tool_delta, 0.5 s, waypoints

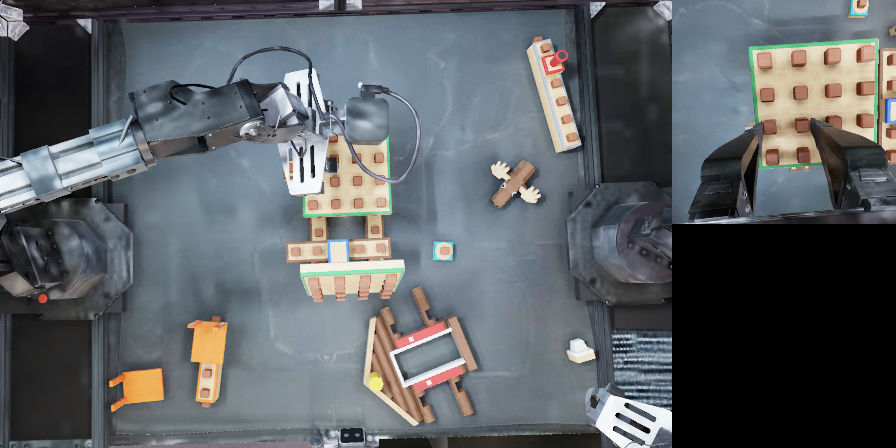R 365 666 -199, 0 100 -1, 88 -1 -48, 58. L -11 682 153, 40 91 2, 4 0 -100, 45. Camera 856, -1 100 7, 100 1 0

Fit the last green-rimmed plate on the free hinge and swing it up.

R500500500500500500501 L502490495474501488455
